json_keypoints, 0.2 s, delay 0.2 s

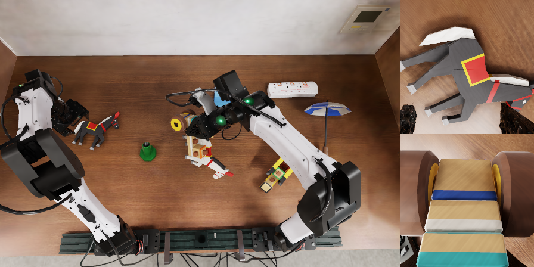R 309 37 196, 1 71 -70, 63 -55 -55, 31. L 387 441 87, 11 -2 -99, 76 -64 10, 67. Camera 14 29 860, 39 -2 -92, -2 -100 1
{"right": {"points": [308.4, -47.9, 281.0, 292.9, 51.2, 210.4, 325.2, 23.2, 182.4]}, "left": {"points": [373.7, 443.7, 205.9, 420.4, 413.2, 91.1, 354.3, 468.5, 82.2]}}

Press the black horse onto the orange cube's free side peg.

{"right": {"points": [308.5, -47.9, 281.2, 302.8, 42.8, 202.1, 315.4, 31.8, 191.1]}, "left": {"points": [393.8, 427.1, 195.8, 442.8, 413.4, 78.8, 361.8, 444.8, 73.5]}}
